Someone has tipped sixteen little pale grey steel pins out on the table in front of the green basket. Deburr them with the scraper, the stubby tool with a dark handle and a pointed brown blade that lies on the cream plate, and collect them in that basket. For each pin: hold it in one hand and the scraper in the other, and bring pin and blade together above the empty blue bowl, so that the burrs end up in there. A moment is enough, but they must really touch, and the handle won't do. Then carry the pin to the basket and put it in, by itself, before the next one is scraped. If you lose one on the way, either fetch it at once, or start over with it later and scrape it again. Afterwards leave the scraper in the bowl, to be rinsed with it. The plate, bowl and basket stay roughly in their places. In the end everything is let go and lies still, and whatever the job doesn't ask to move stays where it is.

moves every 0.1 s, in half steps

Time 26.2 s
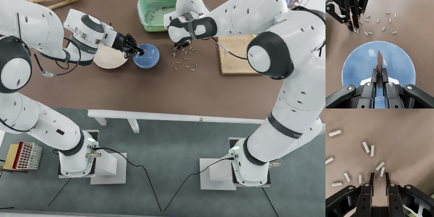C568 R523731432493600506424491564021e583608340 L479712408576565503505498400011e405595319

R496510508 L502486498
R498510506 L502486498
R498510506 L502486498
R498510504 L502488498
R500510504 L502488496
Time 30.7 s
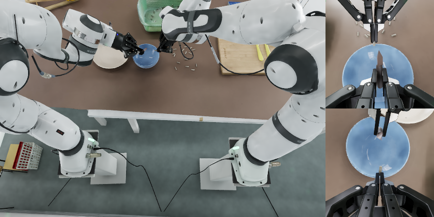C568 R497713412453588500482491598004e587600327 L479711408576564503505500400011e404595317

R455470480481524523497
R459472486483522521497
R465474490487516517497
R466474494491512514497
R466472494493508512497
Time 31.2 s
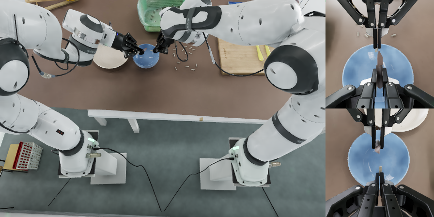C568 R493712410447585499494498600004e587601327 L479711408576564503505500400011e404595317

R464470496493506512497
R468472498495504510497
R466468500497502510497
R464468500496502508497
R466468498496500508497
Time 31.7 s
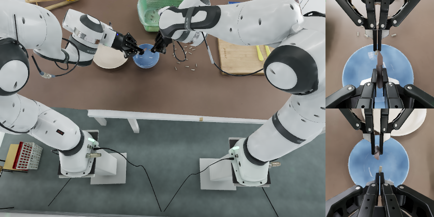C568 R491711410446584499496499600004e586601327 L479711408576564503505500400011e404595317

R470472498496500508497
R476476497498500508497
R478478497496500506497
R480478497498500506497
R480478497498498506497
